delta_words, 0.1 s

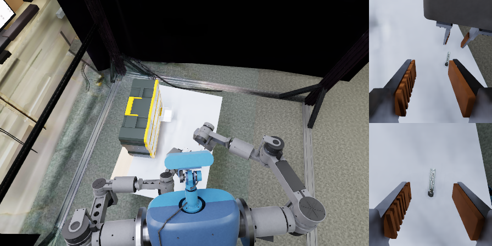R 97 1212 450, -4 100 3, 79 5 -61, 36. L 2 1112 384, 32 69 65, 89 1 -45, 28. Camera 1284, -1 89 45, 100 1 0

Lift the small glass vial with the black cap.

R left 2 down 19 cw 1 close 1 L right 0 close 1
